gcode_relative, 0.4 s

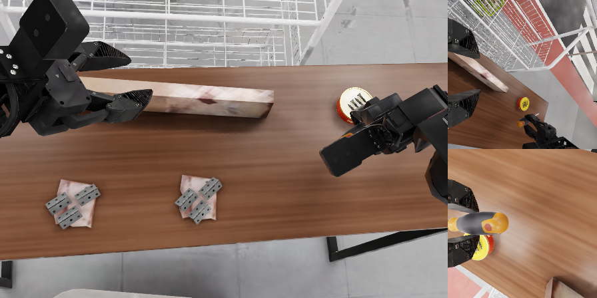R 440 -392 145, 25 -14 -96, 87 46 16, 31. L 449 13 362, 40 -67 -63, -86 -51 -1, 48. Camera 154 3 976, 30 -15 -94, -7 -99 14

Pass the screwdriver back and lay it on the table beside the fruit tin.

T1 G91 G1 X0.7 Y-36.6 Z-44.0 A-11.2 B1.8 C7.9 S15.0
T2 G91 G1 X0.0 Y0.0 Z0.0 A0.0 B0.0 C0.0 S50.0
